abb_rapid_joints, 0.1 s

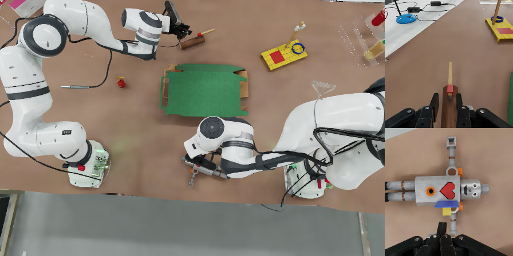R joints 61 3 26 -138 0 140 -76, 26 -39 129, -1 -2 -100, 29 96 -2, 0. L joints 9 53 -54 -101 -61 182 113, 647 74 129, 35 -73 -59, -90 -43 1, 29. Camera -145 23 1114, 26 0 -96, 5 -100 1
T_ROB_R: MoveAbsJ [61.0,3.2,25.6,-137.6,-0.3,140.0,-75.9], vmax, fine, tool0;
T_ROB_R: g_MoveTo 0.0;
T_ROB_L: MoveAbsJ [9.1,52.6,-54.2,-101.4,-61.1,181.9,112.6], vmax, fine, tool0;
T_ROB_L: g_MoveTo 29.2;

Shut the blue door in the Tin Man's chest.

T_ROB_R: MoveAbsJ [61.6,7.2,25.2,-137.8,-4.5,144.6,-72.9], vmax, fine, tool0;
T_ROB_R: g_MoveTo 0.5;
T_ROB_L: g_MoveTo 29.8;
